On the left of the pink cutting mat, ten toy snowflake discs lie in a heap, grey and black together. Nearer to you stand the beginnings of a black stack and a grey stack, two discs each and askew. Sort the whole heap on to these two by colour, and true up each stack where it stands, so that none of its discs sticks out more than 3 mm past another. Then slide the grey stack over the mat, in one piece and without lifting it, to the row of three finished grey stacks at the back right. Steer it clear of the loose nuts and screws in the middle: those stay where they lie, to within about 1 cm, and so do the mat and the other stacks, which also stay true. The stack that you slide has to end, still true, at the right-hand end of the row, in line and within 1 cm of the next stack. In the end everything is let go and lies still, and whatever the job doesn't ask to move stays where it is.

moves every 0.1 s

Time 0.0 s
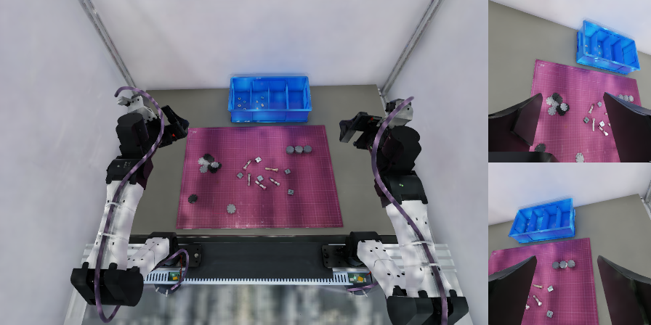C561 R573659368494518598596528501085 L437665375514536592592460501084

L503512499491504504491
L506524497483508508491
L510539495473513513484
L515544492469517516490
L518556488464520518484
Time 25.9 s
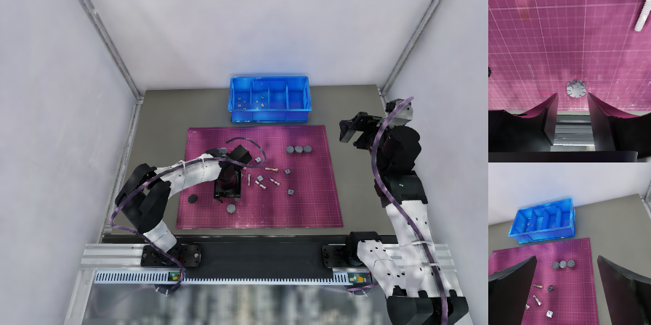C561 R573659368494518598596528501085 L473729340498599512600502503039

L473486557493469501500
L471493555491468502500
L472495554491467502500
L474494555491466501500
L475496554492466500500
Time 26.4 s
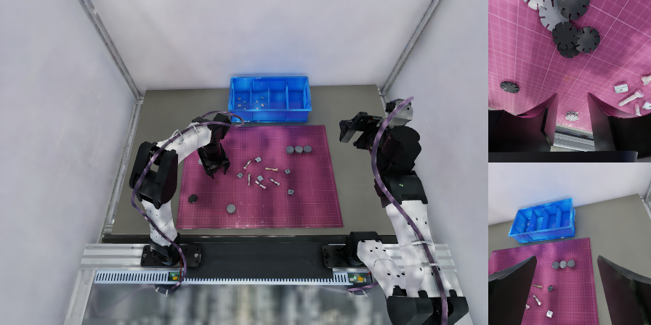C561 R573659368494518598596528501085 L462729366491600503590506544039

L474498552491466500500
L476502543491469500500
L479504536491472500500
L486506522493479500500
L492506512494484500500
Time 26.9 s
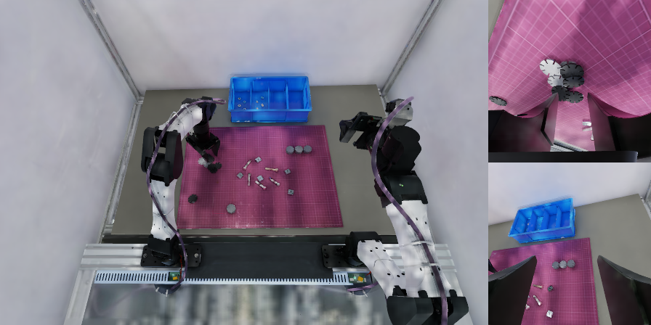C561 R573659368494518598596528501085 L453734385490599494569511571039

L497501503495490499500
L499496500497494499500
L500493499498496498500
L500492499499497498500
L500492499499498498500
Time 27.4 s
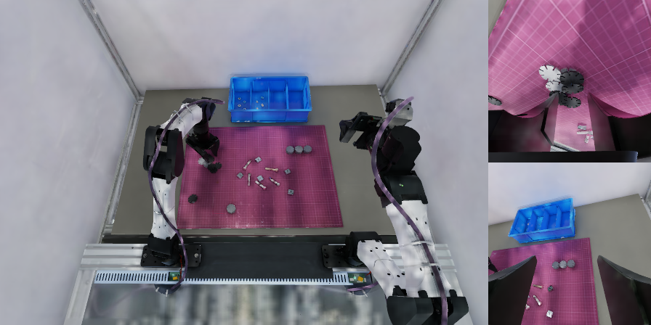C561 R573659368494518598596528501085 L453735385490599491565513575039

L500492499
L499492500
L499493501
L499495501
L500497500
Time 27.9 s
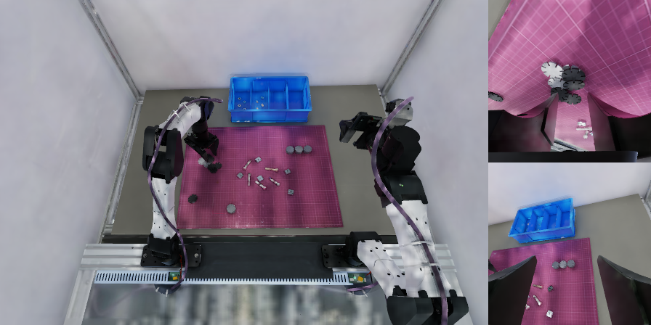C561 R573659368494518598596528501085 L452734385492599490564513576039

hold
hold
L500498501
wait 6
L500502502500499501500
L500505502499497501500
L500506502499497501500
L500509501
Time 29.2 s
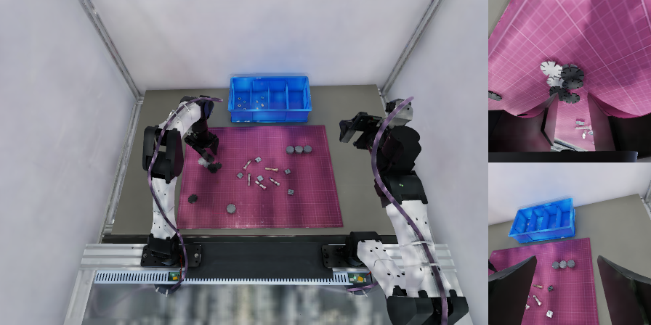C561 R573659368494518598596528501085 L453733385492599490563512577039

L500513499
L499515499
L499516499
L499518498
L499519497497499502500
L499519496497500502500
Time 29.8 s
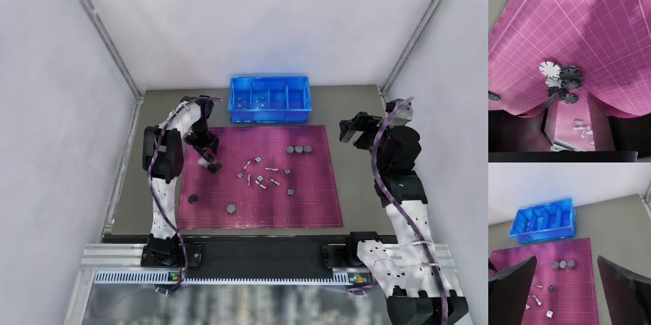C561 R573659368494518598596528501085 L453733386492599491562512577039

L498518495497500502500
L498518495496500502500
L498518494496500502500
L498517494496500502500
L498516495496500502500
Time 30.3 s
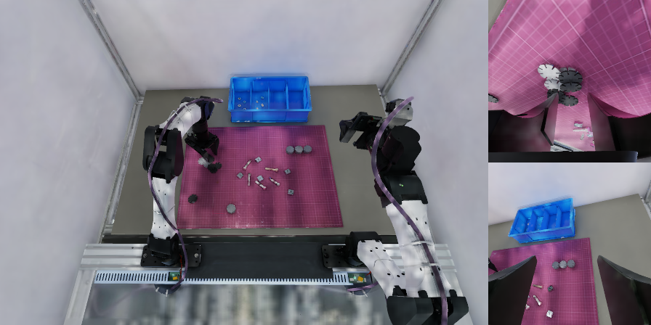C561 R573659368494518598596528501085 L453735386492599490562513577039

L497513496497500502500
L498507498
hold
hold
hold
L498501500
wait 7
L498501500
L498501500500500501485
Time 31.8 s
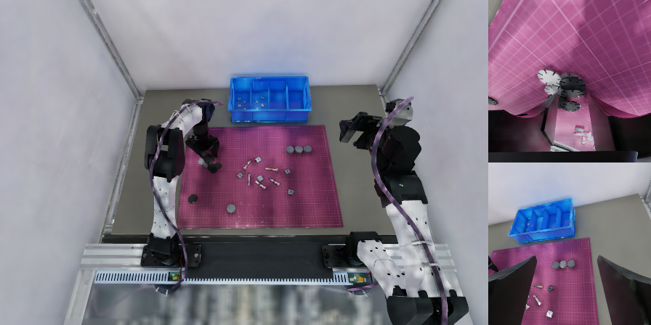C561 R573659368494518598596528501085 L453738385492599488562514577037

L498501500500500501485
L498501499500500501489
L498501498499500501495
L498501497499500501495
L498501497499500501494
L499497497499500501504
L499494497
L499486498
L499479499
L498471492499505501500
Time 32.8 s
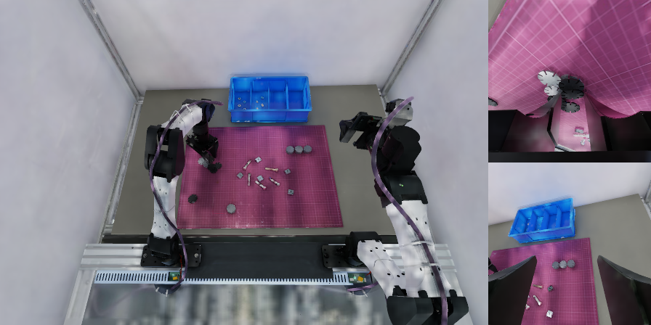C561 R573659368494518598596528501085 L452738385490599488562516577030

L498463486500511500500
L498462472501523498500
L497462458502534497500
L498467451503541496500
L500474457505543495500
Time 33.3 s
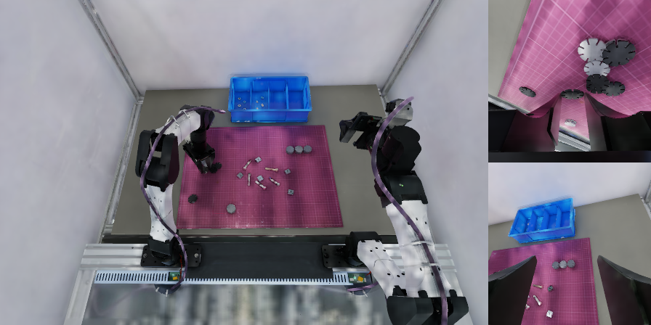C561 R573659368494518598596528501085 L448731368484598485580521557030

L501482470506538494500
L501488479505532494500
L504489494505522494500
L506489503506514495500
L508488509506508495500
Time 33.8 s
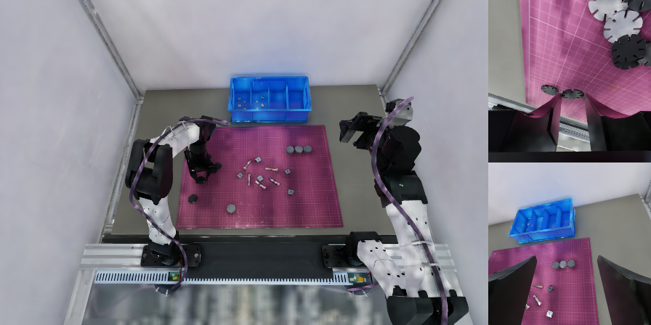C561 R573659368494518598596528501085 L446731359482598490593520532030

L508488508505506495500
L509487507505504495500
L509486506504504495500
L508487505504503496500
L507490504503502496500
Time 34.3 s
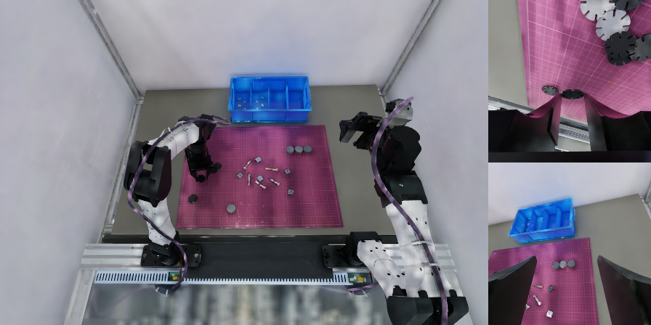C561 R573659368494518598596528501085 L447729360484598494594517528030

L506494503501501497500
L505498503
L503499502
hold
L500502499
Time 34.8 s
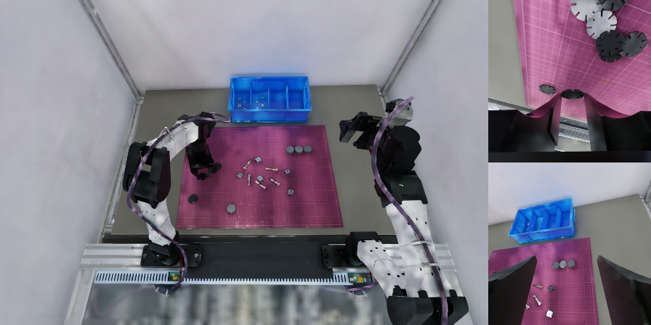C561 R573659368494518598596528501085 L448727361486599496595514528030

L500502499
L500502499
L499502499
L499503499
L499503500
L499503499
L499502499
L499502499
L499502499
hold
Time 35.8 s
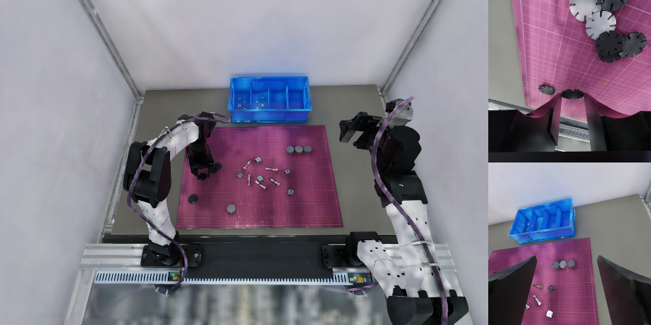C561 R573659368494518598596528501085 L448727361487599496595514528030

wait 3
L496501489499497498500
L491503479497495495500
L485505463495492491500
L482502455495490487500
L483499458497489485500
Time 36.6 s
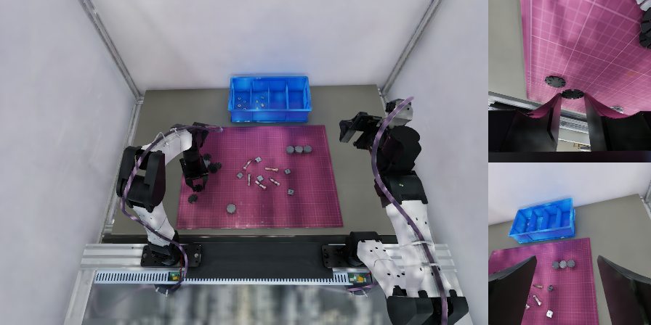C561 R573659368494518598596528501085 L443730349492599485593513534030

L487499463499490485500
L493503472499493487500
L496506477499495489500
L500504488501497492500
L501502495502499494500
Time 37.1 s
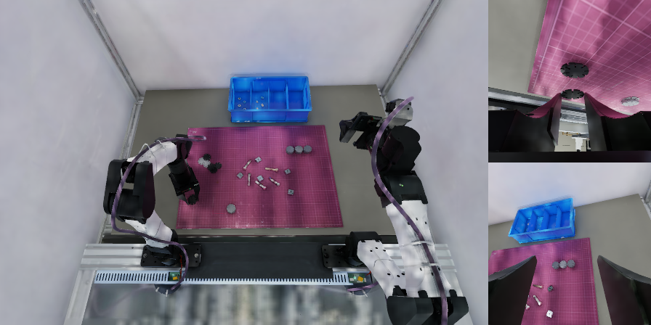C561 R573659368494518598596528501085 L439732338504598481591505542030

L502499499503500496500
L502498501503500497500
L501497499503500497500
L501497499502500497500
L500497499502500498500
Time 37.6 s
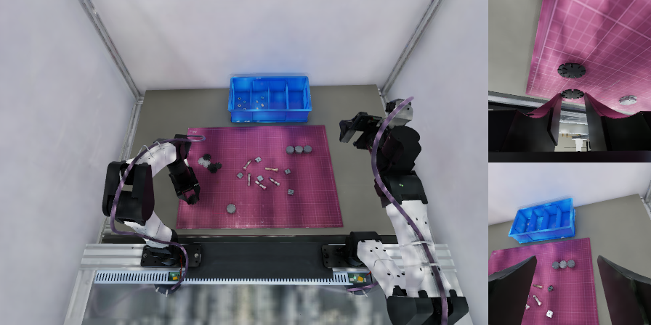C561 R573659368494518598596528501085 L440732339506598484591501542030

hold
hold
L500501498
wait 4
L496506507
L493512514
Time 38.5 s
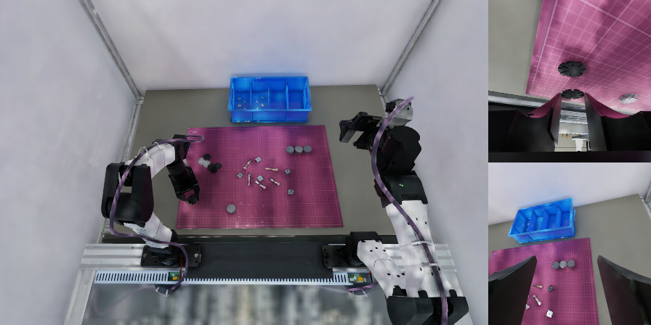C561 R573659368494518598596528501085 L439732339507598484591500542030

L493517514
L495520513
L498513512
L499508510
L499504507
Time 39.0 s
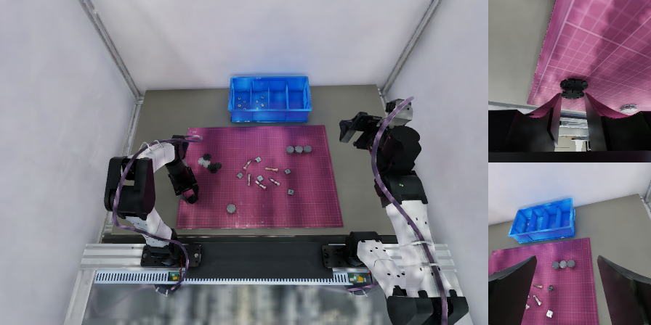C561 R573659368494518598596528501085 L438736341508598484591500542030

L499504505
L499504504
L499504504
L499503504
L499501504
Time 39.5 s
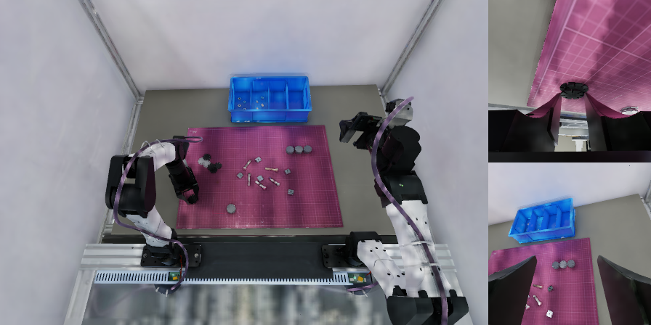C561 R573659368494518598596528501085 L438737341508598483591500542030

L500499504
L500498504
L500499502
hold
hold
hold
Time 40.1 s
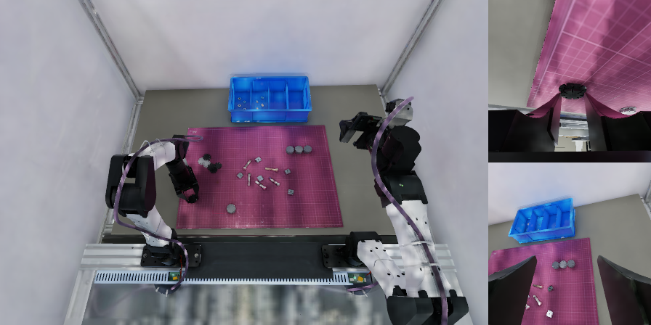C561 R573659368494518598596528501085 L438737342508598483591500542030

L500499500500499500514
L500499500500499500511
L500495500500500500509
L500491500
L500485501
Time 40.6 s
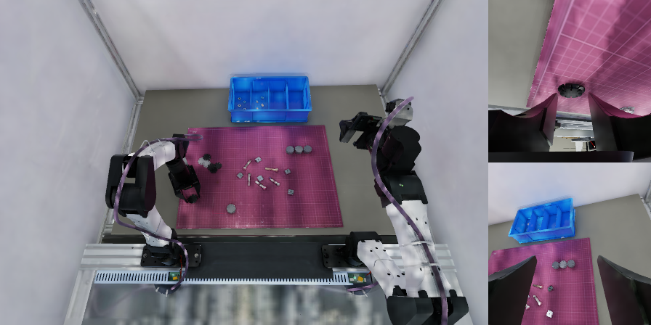C561 R573659368494518598596528501085 L438736343508598485591499542041

L500481499
L505476507501498500500
L509473515503497500500
L518475533506494500500
L525481544508492499500
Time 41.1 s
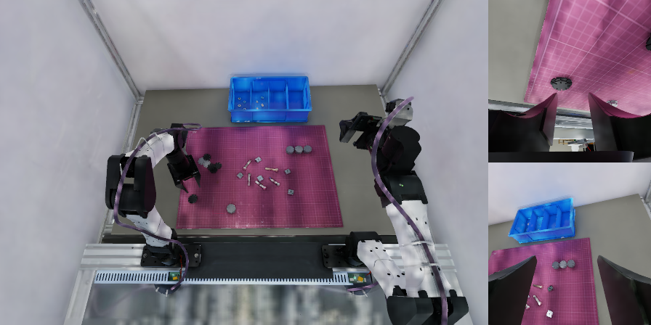C561 R573659368494518598596528501085 L440728352508599492589496545041

L531492551507491499500
L533503553506490499500
L530512548505490500500
L528515546507490500500
L521517535506492500500
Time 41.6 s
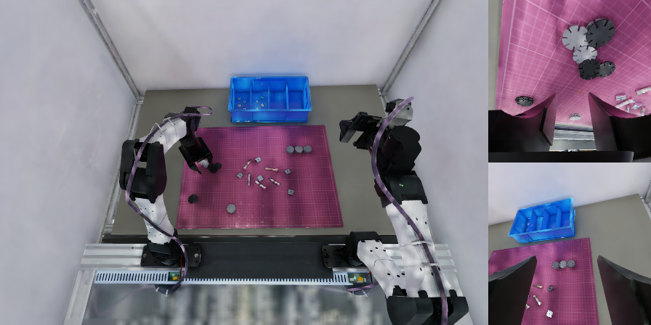C561 R573659368494518598596528501085 L450730371509600500585492552041

L515518526506493500500
L509514515504495500500
L506508509503497500500
L505505505
L504504502
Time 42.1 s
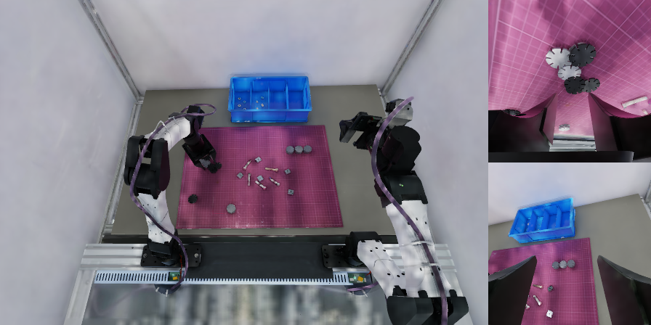C561 R573659368494518598596528501085 L452733376509599505583490555041

L504504501
L504504501
L503504500
L502503499
L500502499
